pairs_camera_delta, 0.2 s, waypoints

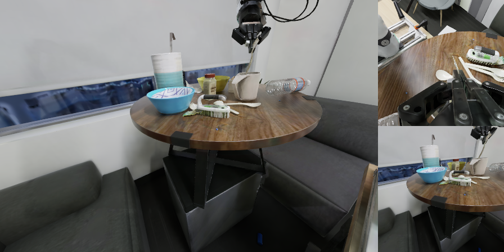R 214 -265 427, -9 95 -31, -99 -5 13, 4. Camera 168, -7 -88 -47

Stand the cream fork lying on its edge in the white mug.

position x=+6 y=+19 z=+13 rotation rx=+0.6 ry=+1.1 rz=-2.2 grip=-3
